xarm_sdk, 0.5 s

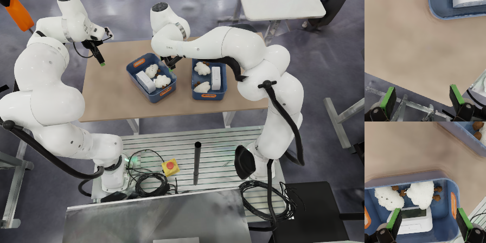R 448 76 167, 0 0 -100, -89 -46 0, 83. L 487 431 201, 0 0 -100, -86 -52 0, 83. Camera -317 29 1047, 43 -1 -90, -7 -100 -2
right.set_servo_cartesian([448.2, 75.6, 167.5, -179.8, 0.2, -62.4])
right.set_gripper_position(845)
left.set_servo_cartesian([487.2, 431.2, 200.9, -179.8, 0.1, -58.8])
left.set_gripper_position(844)

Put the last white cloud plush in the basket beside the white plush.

right.set_servo_cartesian([391.1, 13.3, 223.9, -179.9, -0.2, -62.4])
right.set_gripper_position(846)
left.set_servo_cartesian([487.2, 431.2, 201.0, -179.9, 0.2, -58.8])
left.set_gripper_position(850)
